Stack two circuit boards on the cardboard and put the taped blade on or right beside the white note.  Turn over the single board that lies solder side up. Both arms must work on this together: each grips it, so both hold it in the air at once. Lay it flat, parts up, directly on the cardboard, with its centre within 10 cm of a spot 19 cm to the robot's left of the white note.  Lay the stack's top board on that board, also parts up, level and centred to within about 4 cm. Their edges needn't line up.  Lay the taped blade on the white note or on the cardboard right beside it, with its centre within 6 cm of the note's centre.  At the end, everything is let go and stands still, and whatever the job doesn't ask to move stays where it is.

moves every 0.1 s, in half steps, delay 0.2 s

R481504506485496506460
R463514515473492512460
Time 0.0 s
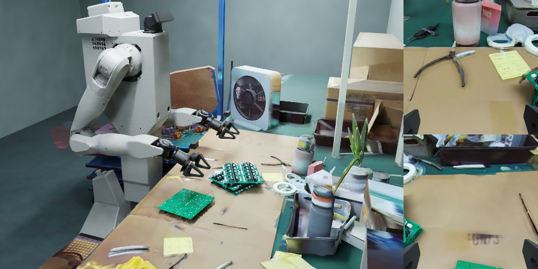C520 R504688639587538468466500406089e355675697 L547687751587536467466497406089e396676800

R449522521467490516470
R447524520467490516490
R449520521468490515500
R451518521468490515500
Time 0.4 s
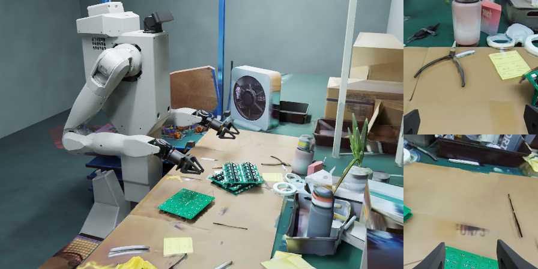C520 R496690641585538464471476407044e346671693 L547687751587536467466497406089e396676800

R449520519467490516500
R451520521467490516500
R451520520468490515500
R451520521468490515500
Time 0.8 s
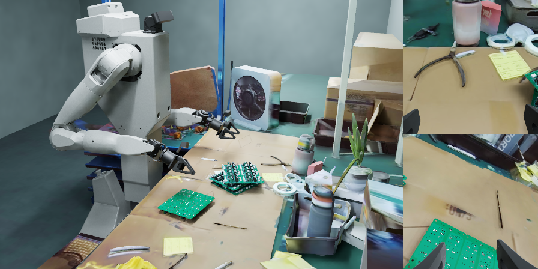C520 R487692643584536459480451415044e335664687 L547687751587536467466497406089e396676800

R449522521467490516500
R449522521467490516500
R449522519467490516500e460458449
R451524520467490516500e466458444
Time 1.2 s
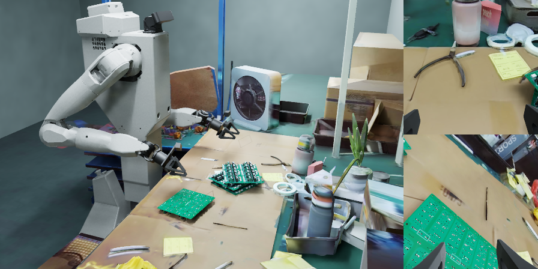C520 R478694647583533456491430430044e327656680 L547687751587536467466497406089e396676800

R454526518467488516500
R453528516467490516500
R452534518469490517500
R454536518469490517500e486472449
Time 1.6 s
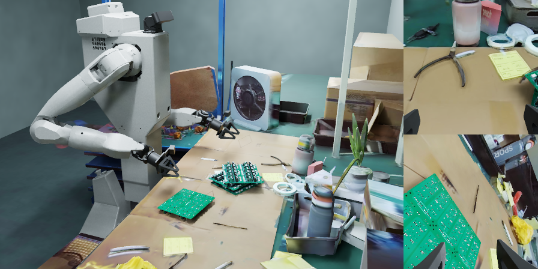C520 R470696649583530453502414450044e321649670 L547687751587536467466497406089e396676800

R462538513470492515500e495480446
R472536508472492514500
R479532506478494509500
R488518504490496505500
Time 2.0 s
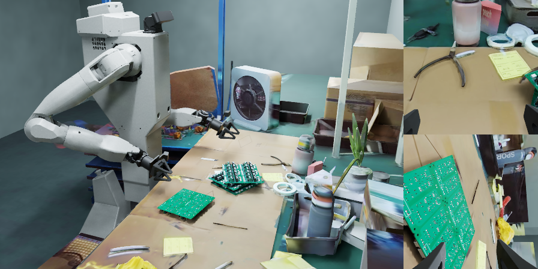C520 R463701652583528452513406467044e319645664 L547687751587536467466497406089e396676800

R489520507494496506500
R487520506490498505500
R488522504490498505500
R487522506491498508500e504498482
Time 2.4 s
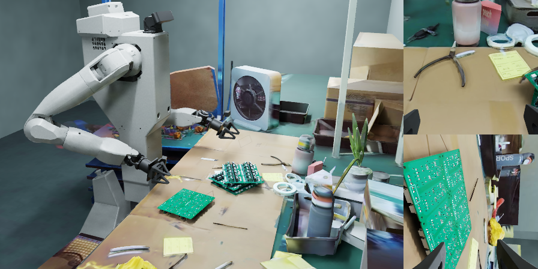C520 R461704652583526451517404478044e319644661 L547687751587536467466497406089e396676800

R490518505490496505500e504498482
R491518503490496505500
R491516501492498504500
R495510503
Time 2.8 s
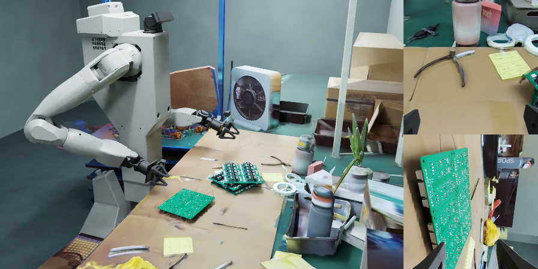C520 R459707653583525450520403485044e320644659 L547687751587536467466497406089e396676800

R496508505
R497506503
R497506503
R497504503
R497504501
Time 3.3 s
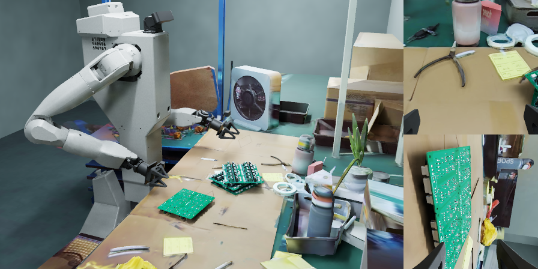C520 R459708653583525450521403487044e320645659 L547687751587536467466497406089e396676800

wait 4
R511526497
R523548493
R520536490
R527522488
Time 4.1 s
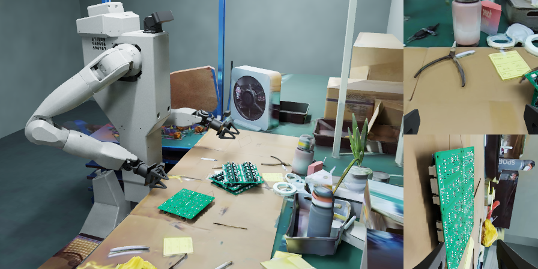C520 R460713653583525451522403488044e322647659 L547687751587536467466497406089e396676800

R528522491
R524520491
R523508489
R521504488
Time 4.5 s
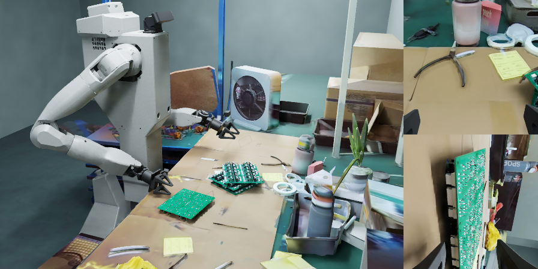C520 R465718650583524450521403489044e326652660 L547687751587536467466497406089e396676800

R520502490
R515500492
R513500494e503508511
R511504493e502506513
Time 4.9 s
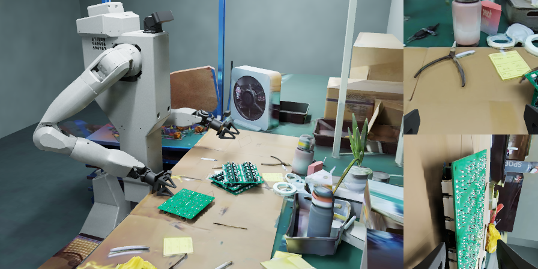C520 R469717649583524450521403488044e328654660 L547687751587536467466497406089e396676800

R513502494
R512502496
R515500494
R509500497
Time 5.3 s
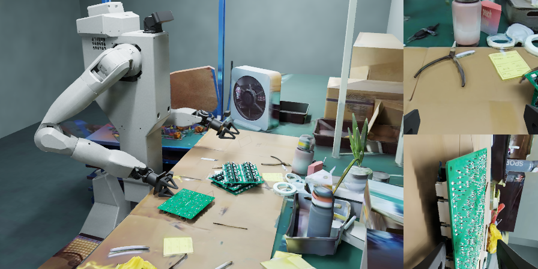C520 R471718647583525450521403487044e329655660 L547687751587536467466497406089e396676800

R504500499
hold
hold
hold
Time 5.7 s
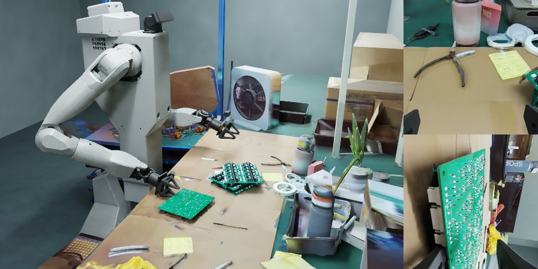C520 R472718647583525450521403487044e330656660 L547687751587536467466497406089e396676800

hold
R500500500500498500460 L500500500500500500473
R500500500500498500460 L500500500500500500473
R500498500500500500472 L500500500500500500487
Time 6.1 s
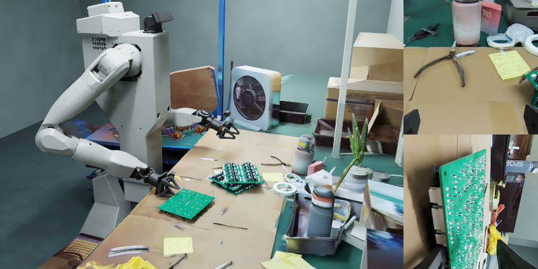C520 R472718647583525451522403487028e330656660 L547687751587536467466497406076e396676800

R500496500500500500492
R500498500500500500493
R500500500500500500493
hold
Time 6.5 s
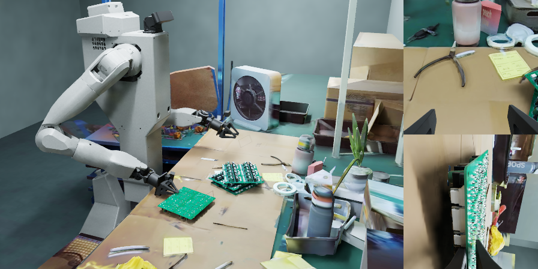C520 R471719647583526451522403487008e330656660 L547687751587536467466497406062e396676801

R503470497495500490493 L500496494497506497500
R508442494489500482493 L501490490494512494500
R516424497491498476493 L503490491494514494500
R516424501496496475495 L504490493496512494500
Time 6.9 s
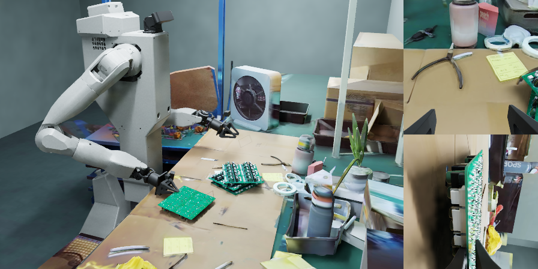C520 R473714646585519450517402490006e330656660 L547686749586534462462496408062e397676802

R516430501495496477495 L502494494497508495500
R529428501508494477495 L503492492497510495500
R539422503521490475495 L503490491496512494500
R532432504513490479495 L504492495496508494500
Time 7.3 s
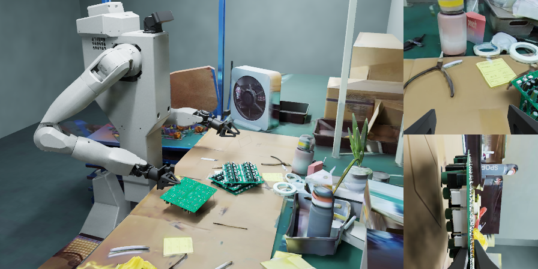C520 R475706647587513453507401486006e329655660 L547685747584530455455495411062e398676806

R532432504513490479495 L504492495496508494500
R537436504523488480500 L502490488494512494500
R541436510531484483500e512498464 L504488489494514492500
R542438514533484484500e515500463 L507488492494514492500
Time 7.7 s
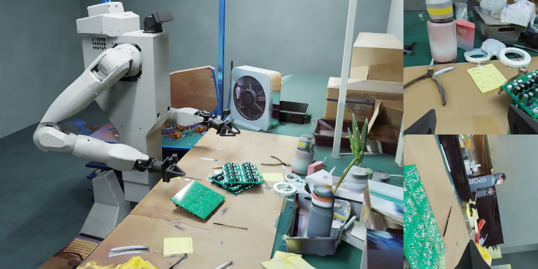C520 R482692649592505462494404472000e330655658 L547683745582524448448493415062e400676809

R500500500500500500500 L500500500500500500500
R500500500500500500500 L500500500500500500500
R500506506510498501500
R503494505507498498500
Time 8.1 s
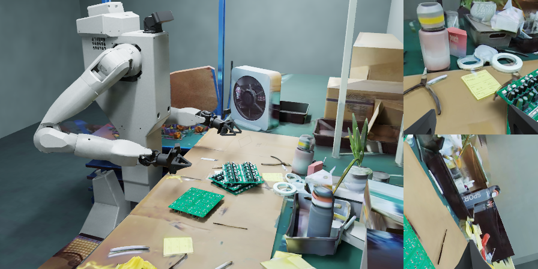C520 R486687649594504467491408463000e331655654 L548682745580521444444494417062e402676812

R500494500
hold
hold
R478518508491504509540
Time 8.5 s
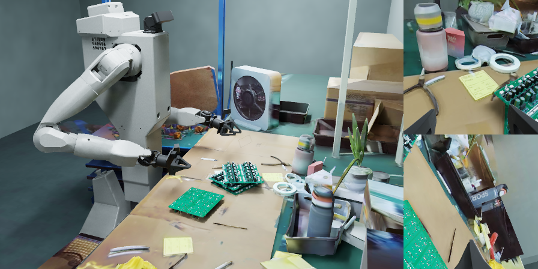C520 R486687651595505468491409458000e330654654 L548681745580521443443493418062e402676812

R457536515481506519540
R465532516489504515534
R462536519490502518514
R457540515482506521500e489480477
R470530509487504515500e497484472
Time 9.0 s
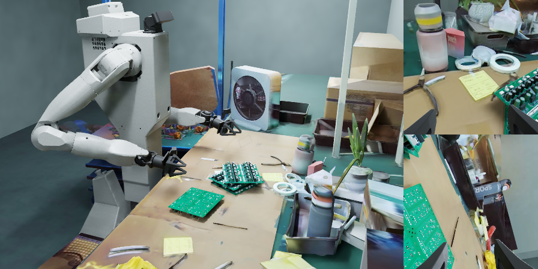C520 R480692654593512464500405468043e328652655 L548681745580521443443493418062e402676812

R475532511489500513500
R477534501484504516500
R477538507486504516500
R485536508491504514500
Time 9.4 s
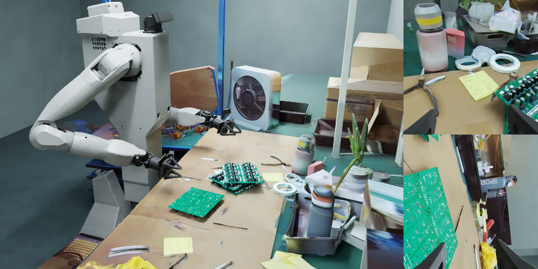C520 R474699655590518459509403478043e327650652 L548681745580521443443493418062e402676812

R492528499492504510500
R497522497492502506500
R498518499494502506500
R496518501496502507500e497508522
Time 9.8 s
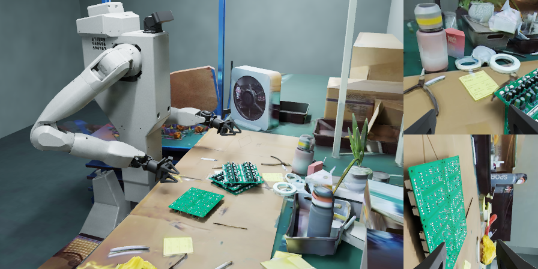C520 R471704656587522456516403485043e328651653 L548681745580520443443493418062e402676812

R497514501496502505500e495506528
R495516503497502503500
R492520506498502506500
R494514500
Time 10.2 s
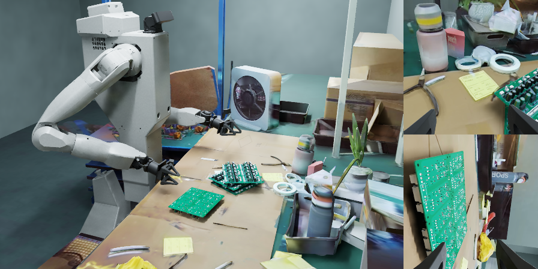C520 R472707657586523455519403487043e328652656 L548681745580521443443493418062e402676812

R499504497e496502518
Re494502517
hold
R496504505
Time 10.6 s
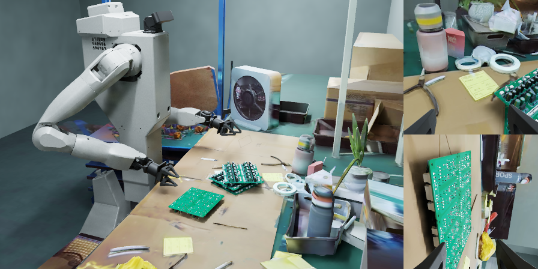C520 R471708656585523453520403488043e328653657 L548681745580521443443493418062e402676812

R497504503
hold
hold
hold
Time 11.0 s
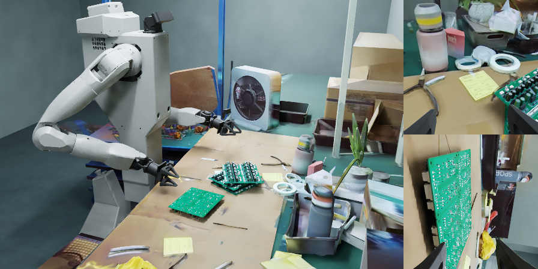C520 R471709656585524454521403488043e328653659 L548681745580520443443493418062e402676812

R509526492
R519548487499498502500
R517538487
R527518484e518522516
R530516485e518524521
R521518488
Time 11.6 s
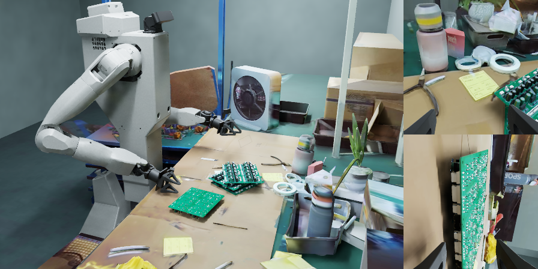C520 R473716655586525455523403489043e331656660 L548681745580520443443493418062e402676812

R523508489
R523500487
R525496487
R518496491e507510511
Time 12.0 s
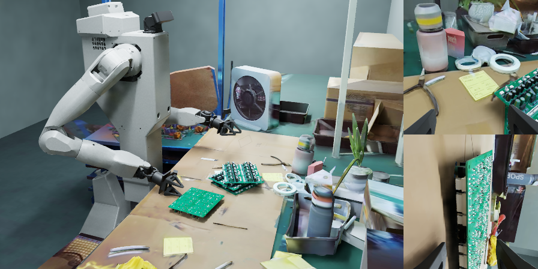C520 R477719653585526455523403488043e333659662 L548681745580520443443493418062e402676812

R513498492e503508516
R511500491
R512502496
R515500492
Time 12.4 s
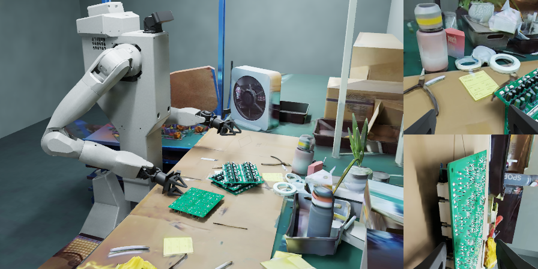C520 R480719651585525454522403488043e335661662 L548681745580520443443493418062e402676812

R518496491
R513496494
R505498497e501504511
Re498502512
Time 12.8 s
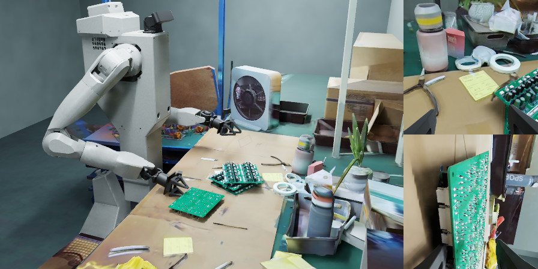C520 R482719650585525455522403489043e337662663 L548681745580520443443493418062e402676812

hold
hold
hold
hold
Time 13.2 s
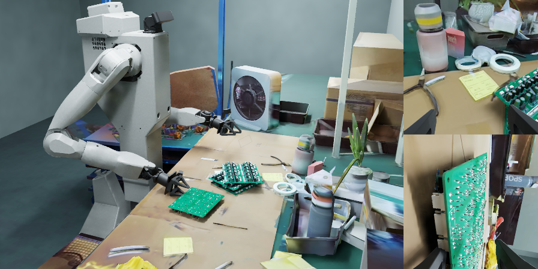C520 R483718650586525455522403488043e337662664 L548681745580520443443493418062e402676812

hold
R501498498500500500460
R501498498500500500460
R500498500500500500473
R501496498498500499492
R501500498500500500492
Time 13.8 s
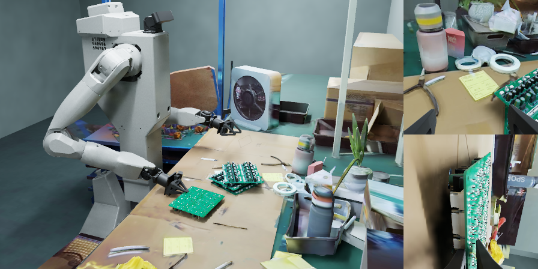C520 R483719650586525455522403488009e337662664 L548681745580520443443493418062e402676812

R500500500500500500492
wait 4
R503482499494500492493
R503466499489500482493
R503458499487500477493
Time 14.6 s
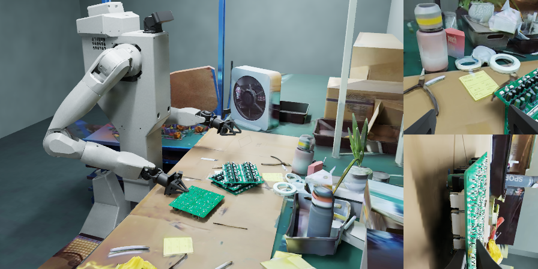C520 R483718650586523454520403490008e337662664 L548681745580520443443493418062e402676812

R501460503489500477495
R504466501491498482495
R509468497493498489495
R510474495494500492495
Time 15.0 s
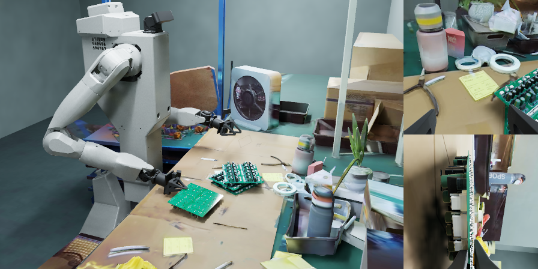C520 R481714650588512454510401494006e336662667 L548681745580520443443493418062e402676812

R510474495494500492495
R509474497494500492495
R510474495494500492495
R510474495494500492495
R510474495494500492495
R510474495494500492495
R510474495494500492495
R508480496496500494495
